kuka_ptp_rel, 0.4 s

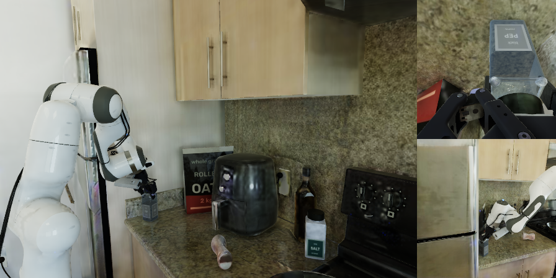R joints 14 14 28 -127 -40 160 48, 475 427 121, 39 18 -91, -42 91 0, 58. Camera -46 -748 568, 60 79 -13, 79 -61 -2

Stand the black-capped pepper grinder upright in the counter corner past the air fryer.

PTP_REL {A1 0.33, A2 -0.16, A3 -0.32, A4 -0.03, A5 -0.77, A6 0.05, A7 1.02}
GRIP(88.8)
